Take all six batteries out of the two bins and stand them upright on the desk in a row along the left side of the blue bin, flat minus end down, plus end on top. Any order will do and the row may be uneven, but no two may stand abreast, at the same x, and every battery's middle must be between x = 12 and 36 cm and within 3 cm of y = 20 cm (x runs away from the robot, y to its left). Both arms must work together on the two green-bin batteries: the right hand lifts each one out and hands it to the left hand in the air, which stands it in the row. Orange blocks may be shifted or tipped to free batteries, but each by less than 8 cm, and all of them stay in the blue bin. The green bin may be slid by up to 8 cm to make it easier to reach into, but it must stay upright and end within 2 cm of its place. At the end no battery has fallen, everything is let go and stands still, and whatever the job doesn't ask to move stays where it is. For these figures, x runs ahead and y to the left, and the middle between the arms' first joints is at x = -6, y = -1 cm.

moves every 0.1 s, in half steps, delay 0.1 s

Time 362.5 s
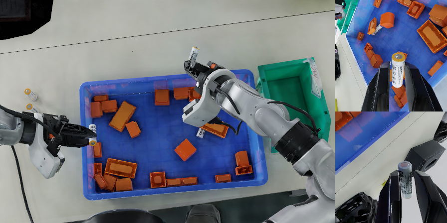C575 R508698329455563563422438506014e561663266 L464704291584554498454569443013e415671253

R423492487526472498490 L445494505476466476490
R423494483526472498490 L447494507478466476490
R425496481524470498490 L447494507478466476490
R427496481524470498490 L447496507478466476490
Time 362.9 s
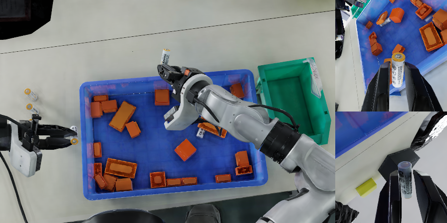C575 R494697327444554563423439484014e557666269 L456703291590542507476563426013e413673249

R430496479524470498490 L445496507476466478490
R430490477526470498490 L445498507476466478490
R434490476526472498490 L447502507474464478490
R438490476524472498490 L447504507474464478490
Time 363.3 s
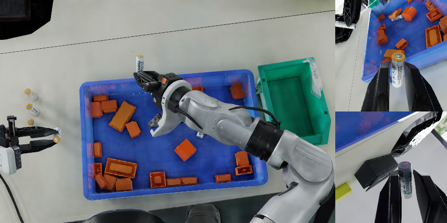C575 R483697324434546559427442463014e553669272 L448703292593531520500553415013e412674245

R444490477522474500490 L449502507476464480490
R450490477522476500490e481518510 L451504508476464480490
R458492480520478500490 L453506506476464480490
R460488480518480500490 L457508506476464480490
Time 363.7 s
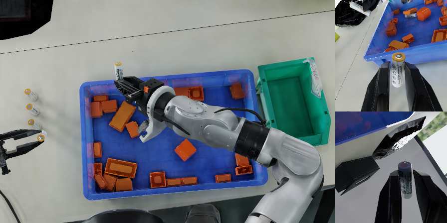C575 R473696320426540554433448447014e550671275 L440704293591524534524538411013e411675241

R465486483518482500490 L459510506474466480490
R466486481516482499490 L463512505474466478490
R470490481514482499490 L465514505474466478490
R470492481514482499490 L468516503474466480490
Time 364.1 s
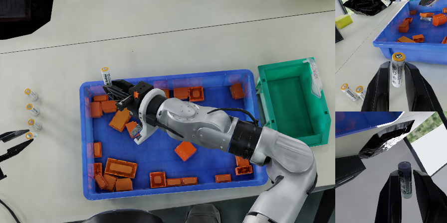C575 R468694317421536550439453437014e548673276 L434705294585518549546521413013e410675238

R475494484514484499490 L472520501472466479490
R478492482512486501490 L476522500472466479490
R480492482512486501490 L484544499481476488490
R478492482512486501490 L490566497490488495490
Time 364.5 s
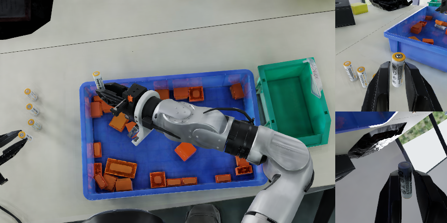C575 R465694315417533546444457429014e547673276 L431708295577515562563501422013e410675235

R477490484510488501490 L488572497496494502490
R481490486510490501490 L484564495497498506490
R483492486508490501490 L485546493497498508490
R483492486508490501490 L486532495497498508490
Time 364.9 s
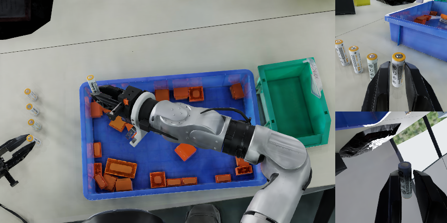C575 R463693313415531543447460425014e546673277 L431719296576514564565497424013e413683237

R485490487508490501490 L486520495499498506490
R487492487508490501490 L490516495e509518495
R487494487508490501490 L490512495500498504517
R487494487508492501490 L493512493495498506517
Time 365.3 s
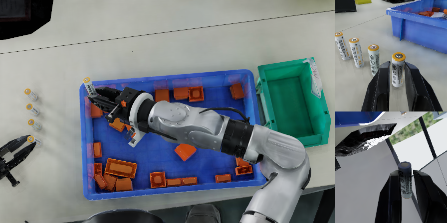C575 R462693312413530540451462422014e545673277 L430721296575514565565499424015e415687238

R487494487508492501490 L493508491496500504513
R487492487506492501490 L493508489
R485490487506492501490 L485504485
R485490485506492501490 L480502480
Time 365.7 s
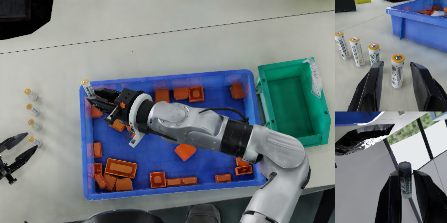C575 R461693311413529539452464420014e545673277 L430721296575515564565499424029e415687237

R487492485506490501490 L470488473
R487494485506490501490 L464476473
R489494487506492501490 L472478475
R491494489506494501490 L486478483
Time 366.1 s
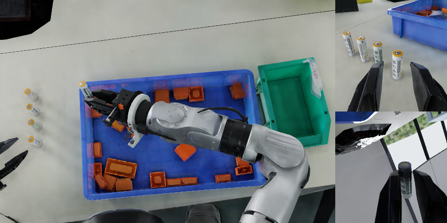C575 R460692310412529537455466418014e545672277 L426718292575516564565499424029e413685235

R491494489506494501490 L489480487
R489494489504494500490 L491482489
R489494489504494502490 L491486491
R491494489504494502490 L491488491
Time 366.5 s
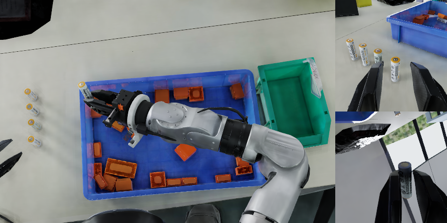C575 R460692310411529536455467417014e545672277 L425714291575515564565499424029e411681233

R493494491504496500490 L489488491
R493494491 L491490491
R493494491 L489490491e496490482
R493494491 L491496493e497496484
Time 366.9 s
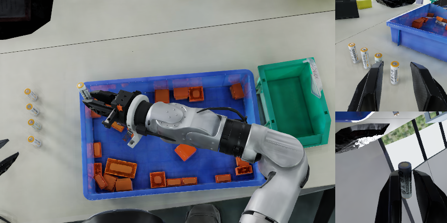C575 R459692309411528536456467416014e545672278 L424711290575515564565499424029e410678232

R494496495 L494500495
R496498498 L496502498
L497506494
L497508494
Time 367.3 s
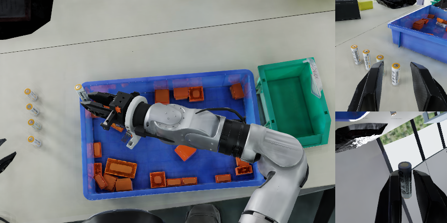C575 R459691309411528535457468415014e544672278 L423709290575515564565499424029e410678230

L497508494
L496506496
L496504496
L496502498
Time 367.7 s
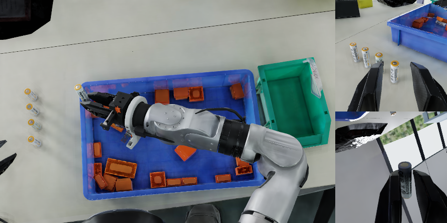C575 R459691309410528535457468415014e544672278 L423710290575516564565498424029e410678230

hold
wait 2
L506480505494504497507
L515460509489510493507
L542444524481518486500
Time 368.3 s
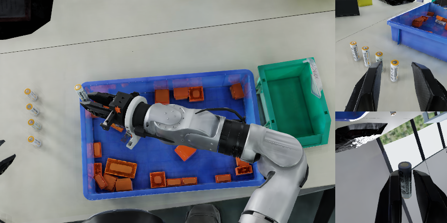C575 R459691309410528535457468415014e544672278 L423709290576518563564497423034e409676230

L565440538478520480500
L575452541476520482500
L575470537475520484500
L563480532477516488500
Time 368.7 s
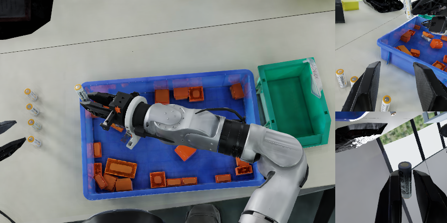C575 R459691309410528535457468415014e544672278 L433698297584517552554483418036e408669234

L559478532479516490500
L558478529481514490500
L552480527483514490500
L540486520487510491500
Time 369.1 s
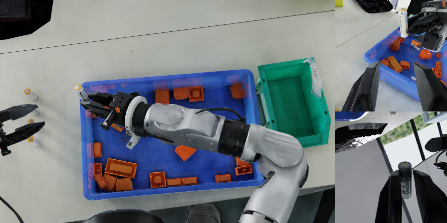C575 R459691309410528535457468415014e544672278 L443693302589517542545471416036e409668240

L542470522485512491500
L548450528483516488500
L536460519487512491500
L518488506492506495500
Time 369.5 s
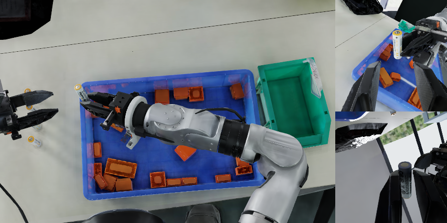C575 R459691309410528535457468415014e544672278 L451687307593515534537461415036e411668246

L506498499
L506494501
L506494501
L506492501
L506492503
L504494502
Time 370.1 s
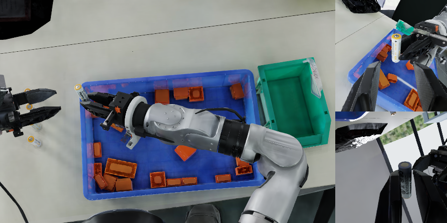C575 R459691309410528535457468415014e544672278 L452687307593515532536459416036e412668247

L502496500
hold
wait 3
L519500510493502505491
L534500519491504511491
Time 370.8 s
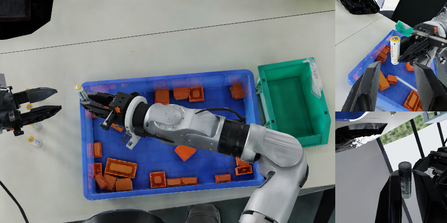C575 R459691309410528535457468415014e544672278 L452686307594515532535459416034e412668248

L538504520489506513495
L531514511489504509500
L525516508493500505500
L522512506
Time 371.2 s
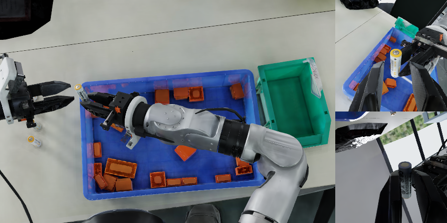C575 R459691309410528535457468415013e544672278 L458686310593521529535457417027e414667252

L522508504
L516504501
L516504501
L516504503
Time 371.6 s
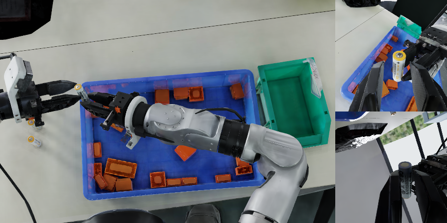C575 R459691309410528535457468415013e544672278 L461687311593523529536457417027e414668253

L518504504
L514502503498502500492
L510500501498502500492
L508500501498502500476
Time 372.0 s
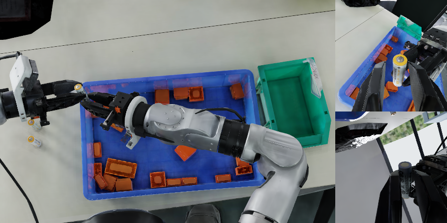C575 R459691309410528535457468415013e544672278 L463688312593523529536457417022e415669253

L506502501500500500480
L506502501500500500487
L506500501500500500487
L506500499500502498487
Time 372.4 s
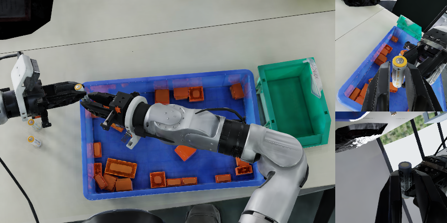C575 R459691309411528535457468415013e544672278 L464688312593523529536457417013e415669254

L506500499
L504500498
L504500498
L504500498
L504500498
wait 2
R500496498500498502514 L502498498
R498496498500498502510 L502496498
R498496498500498502507 L502496500
R504498504 L496496502
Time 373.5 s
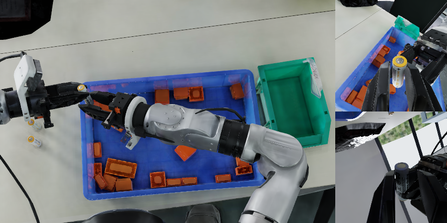C575 R458691308410527534459468415023e544672278 L465688311594522527534456417013e415669254

R514494499 L490494501
R524490496 L488494501
R539486488 L474492498
R548486480 L460490494
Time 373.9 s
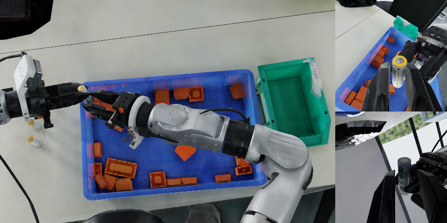C575 R461689308410527535458469415023e547671277 L465687311594521526533456416013e415669253

R537490487492506503512 L451496483505492509490
R518494496485510507512 L448508473509488511490
R511496509477516510507 L447518461517486514490
R516496518475522512500 L448522459521484514490
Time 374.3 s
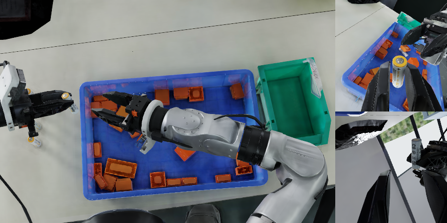C575 R466687306410526536456464417033e552670274 L457689307592525531539459418013e412667248

R516498518477520510500 L453518464523486516490
R517498516477520512500 L457518466525486516490
R518496518475522512500 L453524466525484516490
R521498516477520512500 L453524468523484516490
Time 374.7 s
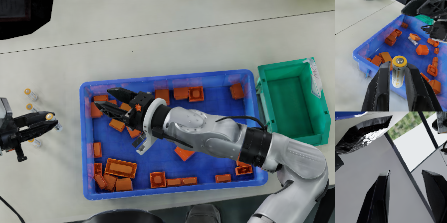C575 R468686309413525543451451428034e552671273 L448695299586529542549471418013e409664237

R523498516477520512500 L453526468523486516490
R525500516477522512500 L449534463522484518490
R523500514477520510500 L451534465519486516490
R525500514477520512500 L451538465519488516490
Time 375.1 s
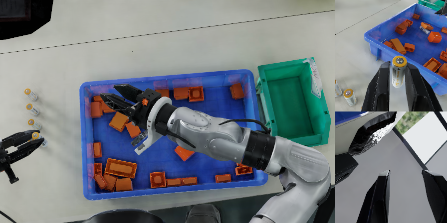C575 R471685312417524549447438441034e554672272 L440702293580530553559484420013e408661231

R529500515477522512500 L447546465516488518490
R527502513477520512500 L449550463512488517490
R531500513475522514500 L468558477507492513490
R539500516472526516500 L481570488501496510490
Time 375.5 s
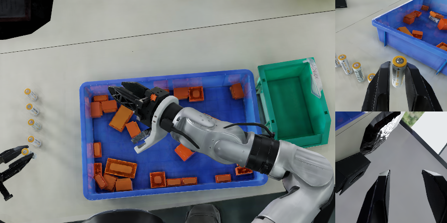C575 R475685314421525556447428456034e555673270 L434709288574528561564495424013e408665229

R545502518468530517500 L487574493497500510490
R547500516468530519500 L485566493495500510490
R549502517468530519500 L485550491495500510490
R551502515470530519500 L487538489495500510490
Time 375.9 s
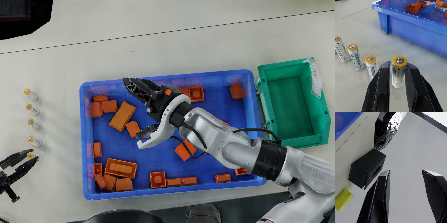C575 R483685317428527564450416479034e558674267 L433719288573527562565497424013e409674230

R553504513470530519500e516512475 L487526491495500508490
R555504513470532521500e516512475 L491522491495500506490
R557502513472532522500 L491516491495500506517
R557500511472530520500 L491514491495500506517
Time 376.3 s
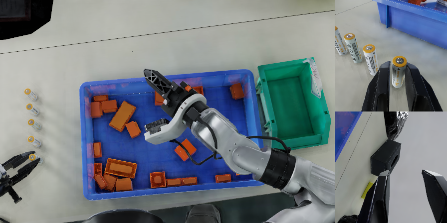C575 R492685320437530572460409503034e561675263 L433722288573528562565497424014e410677230

R561506510472530520500 L489510489495500506513
R561506510472530520500 L489508489495500506500
R564508508472530522500 L483504484495500506500
R566508508474532522500 L476502480495500506500
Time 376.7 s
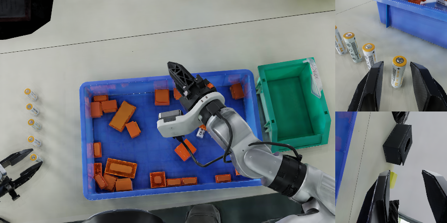C575 R502686322447535577474407525034e564674259 L433723287573528562565497424029e410678230

R566510506474532522500 L465486471495500506500
R566506506476532522500 L455470468497498508500
R568506504476530522500 L460448472497498506500
R570506504476530522500 L472434479
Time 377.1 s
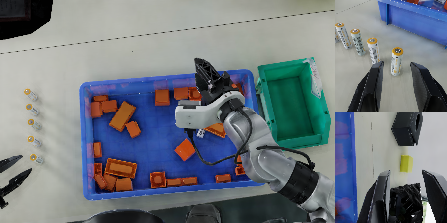C575 R514688324458541581494410542034e566674255 L428719283573530562565498424029e409674228

R572508505476532522500 L483454486
R576508507476534524500 L491482493
R576510503478534524500 L494500495
R576510503478532522500 L491504493495500506500
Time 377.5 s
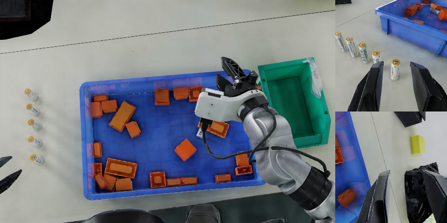C575 R526689324467547582516417554034e568673250 L426711282573528562565498424029e408667227

R576510501478532522500 L491504493495500506500
R578510501478534522500e504510482 L491504493495498506500
R579512497480534524500e502512482 L490506495495498506500
R579512497480534524500 L494504495
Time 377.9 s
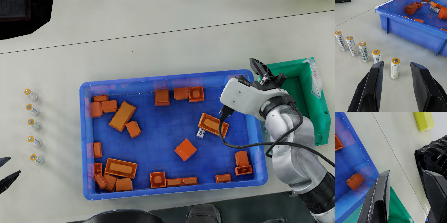C575 R539692324476553581539429558034e569674247 L426711281573530562565498424029e408666227

R579514495480534524500 L498504498
R577516495480532524500
R575520491480532526500
R573518489482532526500
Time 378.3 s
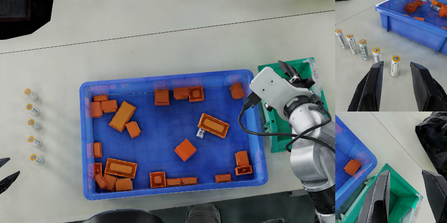C575 R552694324483559579561443556034e569676245 L426712281573531561565498424029e408666227

R572518487482534526500
R570520484482534526500
R568522482481532528500
R564522480483532529500
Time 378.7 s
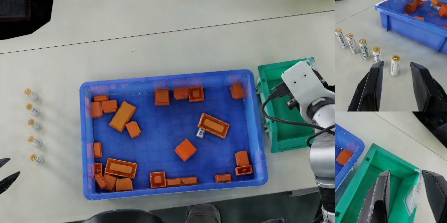C575 R563697322488564576579460546034e569677244 L425712281572531561565498424029e408666227

R560522477483532529500
R552522477485530527500
R538516481490520519500
R530514483490516517500
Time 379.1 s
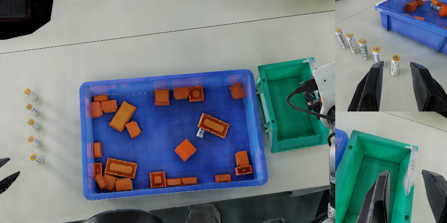C575 R573700318491568572592478532034e569677244 L425712281572531561565498424029e408666227

R526514482491514515500
R524514482491516515500
R519508486495512514500
R515510485493510511500
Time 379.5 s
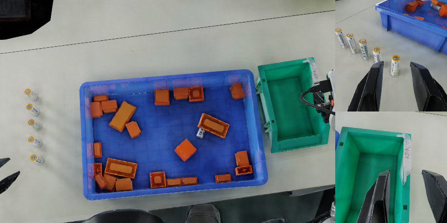C575 R577703316491570571596489524034e569678244 L425712281572531561565498424029e408666227

R513508485495510512500
R512510483493510511500
R512508483495510512500
R511508487493508507500
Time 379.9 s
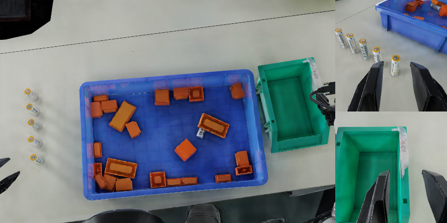C575 R579704314490571570598497517034e569678244 L425712281572531561565498424029e408666227

R507506491496504504500
R505504494
R502500496
R502500496
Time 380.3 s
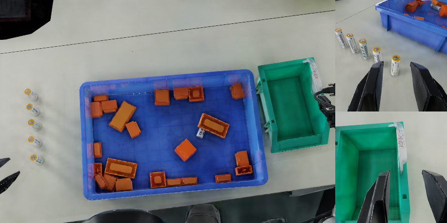C575 R579705313489572569599501514034e569678243 L425712281572531561565498424029e408666227

R500500496
hold
hold
hold
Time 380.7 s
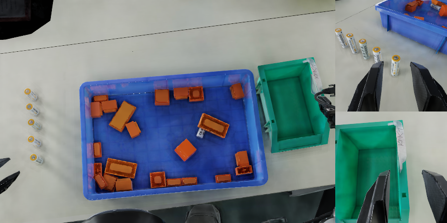C575 R580705313490572568599501514034e569678243 L425712281572531561565498424029e408666227

hold
R502524500500494498500
R504550502500490498500
R506558503500494500500
R508554501
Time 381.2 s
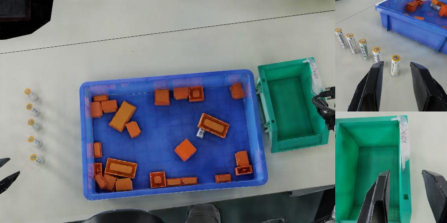C575 R579709313486572568598501519034e569679242 L425712281572531561565498424029e408666227

R506536499500500498491
R506526499500500498491
R504516498498502498470
R504512498498502498474
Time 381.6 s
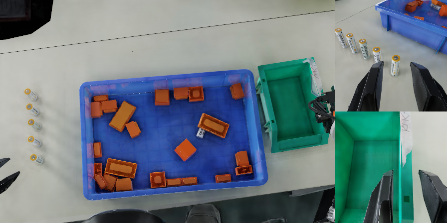C575 R579715313485571569598501520020e568682242 L425712281572531561565498424029e408666227

R504506498498502498488
R502504498498502500490
R499504508498500500490
R499502516498500498490
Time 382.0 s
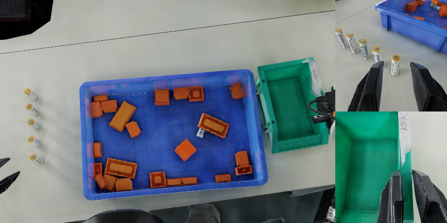C575 R579715313486571569598501520011e567682242 L425712281572531561565498424029e408666227

R495502530
R494502540498498498490
R494502546
R494506544498496498490
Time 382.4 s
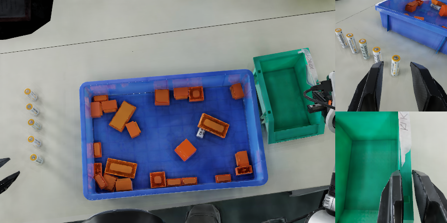C575 R577715319485571569598501521011e566682248 L425712281572531561565498424029e408666227

R492508543
R490510543496496498490
R491510533
R496508524496496498490
